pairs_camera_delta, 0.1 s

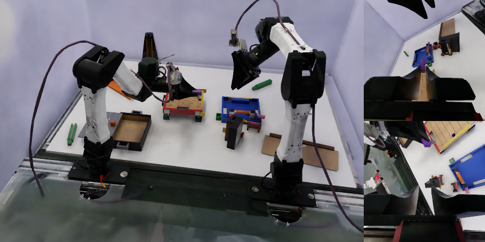R 190 -128 1157, -69 52 51, 56 -7 83, 36. L 47 -110 1248, 100 8 0, -8 92 -37, 12. Camera 863, 0 -77 -63

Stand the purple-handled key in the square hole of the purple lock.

R: position x=+0 y=-4 z=-2 rotation rx=+1.1 ry=+1.3 rz=-0.1 grip=+1 | L: position x=+5 y=-15 z=+32 rotation rx=-11.7 ry=-2.3 rz=+3.4 grip=-12
